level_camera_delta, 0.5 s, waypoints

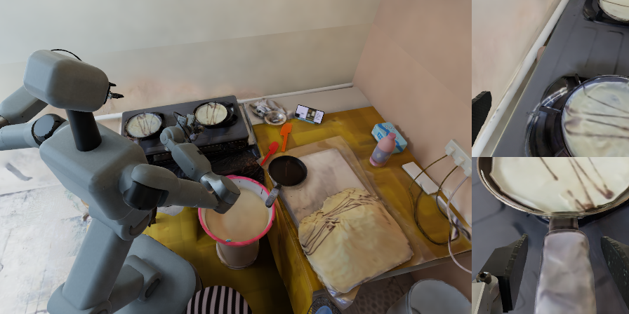R -204 1051 1107, 28 57 77, 94 1 -35, 56. L -591 886 1195, 66 58 48, 57 3 -82, 100. Camera 1196, -1 76 65, 100 1 0

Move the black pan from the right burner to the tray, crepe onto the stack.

R501513500500500499476
